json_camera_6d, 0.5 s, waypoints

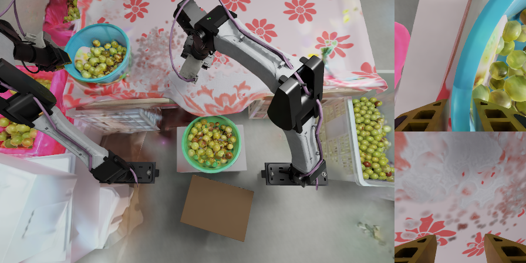R -8 -256 655, -19 -7 98, -90 -40 -20, 41. L -526 -276 740, 24 -14 96, 87 -40 -28, 20. Camera 1077, -6 -23 -97
{"right": {"position": [-0.008, -0.256, 0.655], "rotation": [-0.402, 0.915, -0.012, -0.896, -0.397, -0.198], "gripper": 0.041}, "left": {"position": [-0.526, -0.276, 0.740], "rotation": [-0.427, -0.904, -0.022, 0.872, -0.405, -0.275], "gripper": 0.020}}

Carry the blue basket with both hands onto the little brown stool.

{"right": {"position": [-0.008, -0.256, 0.655], "rotation": [-0.404, 0.915, -0.012, -0.896, -0.398, -0.196], "gripper": 0.042}, "left": {"position": [-0.526, -0.277, 0.737], "rotation": [-0.421, -0.907, -0.025, 0.876, -0.399, -0.271], "gripper": 0.003}}
